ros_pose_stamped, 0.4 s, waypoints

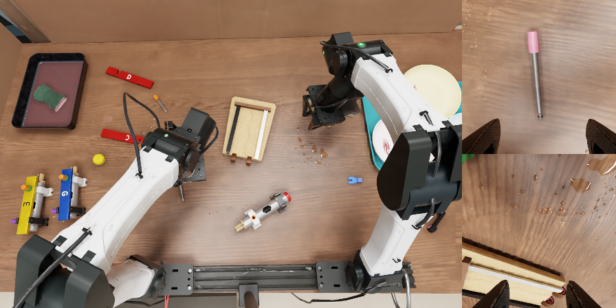R 385 -158 112, -8 27 -96, -97 -23 1, 40. L 254 175 114, 15 20 -97, 13 -98 -18, 59. Camera 63 38 795, 33 2 -95, -2 -100 -3
right_pose: {position: {x: 0.3852, y: -0.1577, z: 0.1121}, orientation: {x: -0.776, y: 0.615, z: 0.114, w: 0.083}}
right_gripper: {position: 0.0398}
left_pose: {position: {x: 0.2543, y: 0.1754, z: 0.1143}, orientation: {x: -0.990, y: -0.058, z: -0.082, w: 0.094}}
left_gripper: {position: 0.0593}

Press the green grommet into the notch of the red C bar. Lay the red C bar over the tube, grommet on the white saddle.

right_pose: {position: {x: 0.4531, y: -0.1971, z: 0.1085}, orientation: {x: -0.740, y: 0.673, z: 0.011, w: 0.013}}
right_gripper: {position: 0.0387}
left_pose: {position: {x: 0.2799, y: 0.2080, z: 0.1038}, orientation: {x: -0.964, y: -0.186, z: -0.132, w: 0.139}}
left_gripper: {position: 0.0605}
